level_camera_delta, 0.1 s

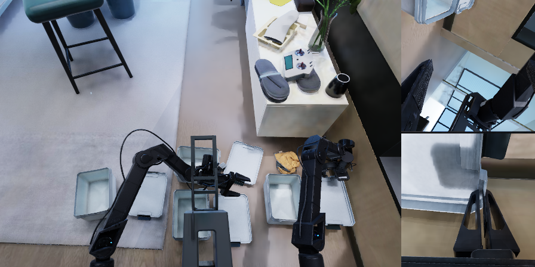R 658 1153 462, 19 98 -7, 5 6 100, 4. L 162 997 354, 94 34 -9, 35 -88 32, 92. Camera 1291, -1 85 53, 100 2 0

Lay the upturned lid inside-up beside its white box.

R500505500500500500496 L500500500500500500501
